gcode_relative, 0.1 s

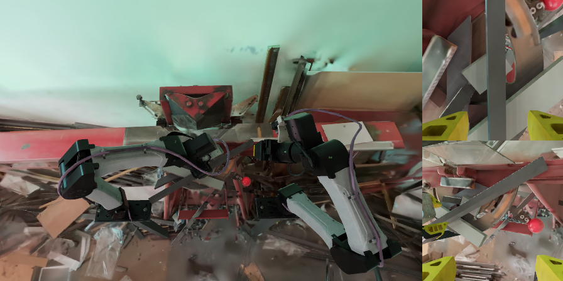R 132 -211 243, 41 43 -80, 12 -90 -42, 55. L 143 -5 104, 20 -30 -93, -86 -51 -2, 42. Camera -183 -44 919, 47 1 -88, -2 -100 -2

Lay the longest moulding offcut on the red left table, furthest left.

T1 G91 G1 X0.0 Y0.0 Z0.0 A0.0 B0.0 C0.0 S54.7
T2 G91 G1 X0.3 Y-2.0 Z-6.9 A-0.1 B0.2 C0.0 S40.8
